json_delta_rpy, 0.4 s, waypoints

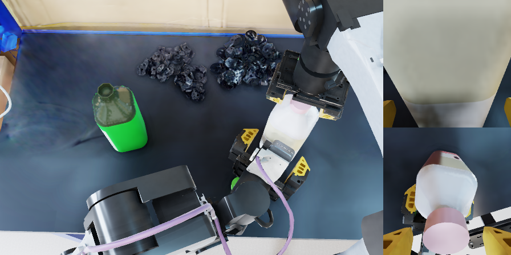R 279 -154 216, -2 -2 -100, -36 -93 3, 58. L 254 -135 63, 82 -53 -21, -55 -83 -4, 93. Camera 1 -2 815, 37 4 -93, 1 -100 -4

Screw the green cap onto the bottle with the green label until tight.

{"right": {"position": {"x": -6.9, "y": -7.2, "z": 30.9}, "rotation": {"roll": 3.0, "pitch": -11.6, "yaw": 2.5}, "grip": 0.64}, "left": {"position": {"x": -35.7, "y": 31.7, "z": 18.2}, "rotation": {"roll": -1.3, "pitch": 7.3, "yaw": 4.1}, "grip": 0.94}}
